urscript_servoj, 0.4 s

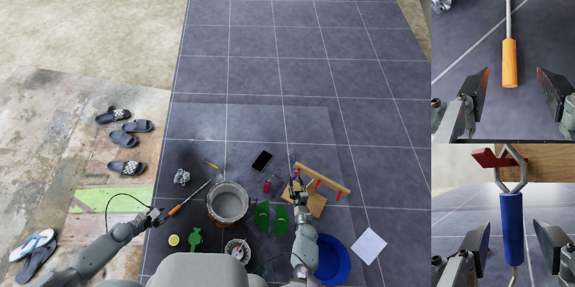R joints -55 72 39 37 24 41 -33, 578 -424 176, 100 7 2, 7 -100 0, 44. L joints 65 -30 14 -86 -34 1 15, 384 271 94, 51 -47 -72, -71 -70 -5, 48. Camera 73 -28 1434, 49 3 -87, 4 -100 -1
servoj([-0.9530, 1.2502, 0.6878, 0.6495, 0.4245, 0.7210, -0.5747]) # right
rq_move(144) # right
servoj([1.1282, -0.5207, 0.2490, -1.4936, -0.5894, 0.0207, 0.2586]) # left
rq_move(135) # left

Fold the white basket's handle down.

servoj([-1.0931, 1.2484, 0.7165, 0.7813, 0.4571, 0.7160, -0.5838]) # right
rq_move(141) # right
rq_move(134) # left
